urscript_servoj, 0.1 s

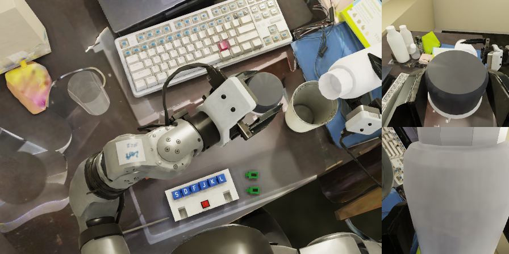R joints 9 -43 -28 21 -9 -48 19, 274 -341 169, 98 20 -8, 17 -45 88, 72. L joints -82 19 -20 -15 -91 73 26, 254 -131 326, 29 -92 -28, -95 -30 0, 53. Camera 108 26 984, 19 -6 -98, -30 -95 0
servoj([0.1520, -0.7530, -0.4842, 0.3751, -0.1657, -0.8340, 0.3276]) # right
rq_move(24) # right
servoj([-1.4227, 0.3400, -0.3562, -0.2664, -1.5899, 1.2673, 0.4498]) # left
rq_move(85) # left

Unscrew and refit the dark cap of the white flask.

servoj([0.1206, -0.7653, -0.5763, 0.3986, -0.4479, -0.9449, 0.1348]) # right
rq_move(63) # right
rq_move(158) # left
